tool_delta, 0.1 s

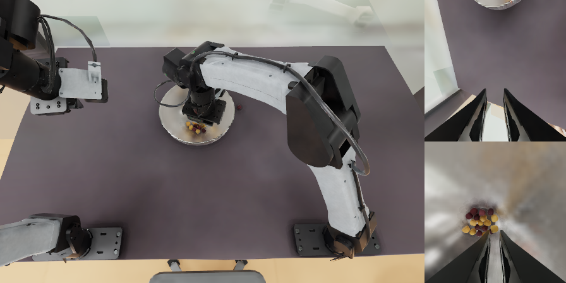R -13 569 349, 4 100 8, 95 -1 -32, 19. L -293 408 310, 2 93 37, 9 37 -93, 29. Camera 617, 1 89 45, 100 -1 0

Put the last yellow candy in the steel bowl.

R507502481503500503511 L500500500500500500501
